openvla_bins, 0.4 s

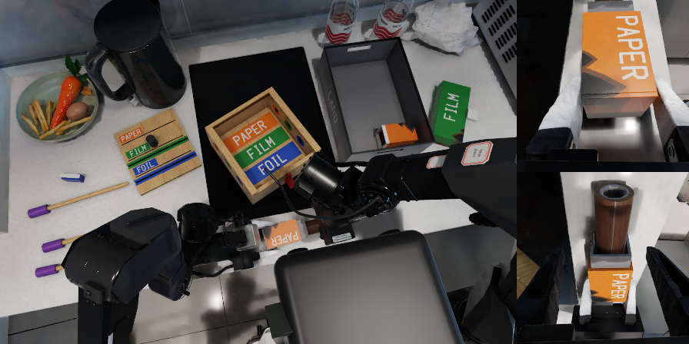R 123 102 672, -18 33 93, 24 93 -29, 57. L 29 141 710, 89 -6 46, 21 94 -28, 45. Camera 743, 0 -29 -96

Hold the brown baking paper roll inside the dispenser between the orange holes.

126 130 133 128 128 128 144 128 128 128 128 128 128 0
